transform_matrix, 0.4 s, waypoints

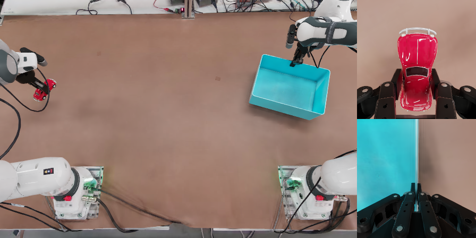R 552 -512 117, -13 1 -99, 93 -33 -12, 5. L 407 676 160, -3 0 -100, -48 -88 2, 40. Camera -49 35 1036, 33 2 -94, 0 -100 -2
right matrix: 0.331 0.935 -0.128 0.552 0.943 -0.333 0.008 -0.512 -0.035 -0.123 -0.992 0.117; gripper: 0.005
left matrix: 0.877 -0.479 -0.028 0.407 -0.480 -0.878 -0.003 0.676 -0.023 0.016 -1.000 0.160; gripper: 0.040

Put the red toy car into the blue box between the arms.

right matrix: 0.679 0.728 -0.093 0.501 0.734 -0.673 0.087 -0.349 0.001 -0.127 -0.992 0.126; gripper: 0.000
left matrix: 0.964 -0.267 -0.004 0.408 -0.267 -0.964 0.003 0.508 -0.005 -0.002 -1.000 0.164; gripper: 0.000
